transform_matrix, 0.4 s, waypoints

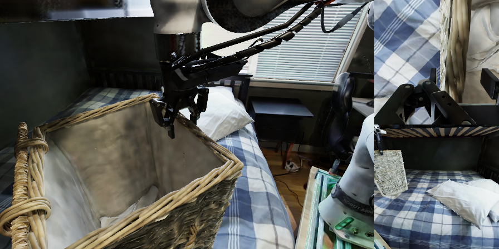R 448 349 485, -3 -2 -100, 33 94 -3, 57. Camera 216 652 736, 50 -69 -53, -81 -59 1
matrix: -0.942 0.335 -0.026 0.448 0.335 0.942 -0.018 0.349 0.019 -0.026 -0.999 0.485; gripper: 0.057

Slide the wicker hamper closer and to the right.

matrix: -0.937 0.349 -0.002 0.445 0.349 0.937 -0.002 0.345 0.001 -0.002 -1.000 0.469; gripper: 0.015
